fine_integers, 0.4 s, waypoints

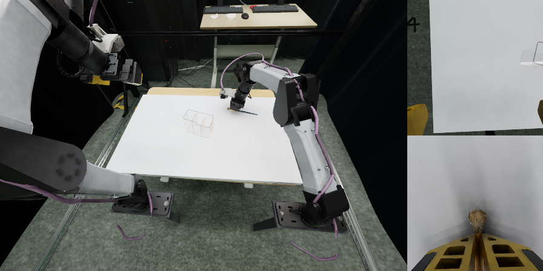R 494 -56 13, 7 26 -96, 97 -23 1, 5. L 280 326 313, 46 -1 -89, 0 -100 1, 93. Camera -87 34 563, 58 8 -81, 8 -100 -4
49395,-5575,1291,-23243,-18414,-3209,542,27967,32574,31349,30369,-1,7442,9344

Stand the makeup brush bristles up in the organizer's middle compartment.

48374,-4057,6626,-25122,-18156,-4573,0,27969,32575,31350,30367,-2,7457,9430
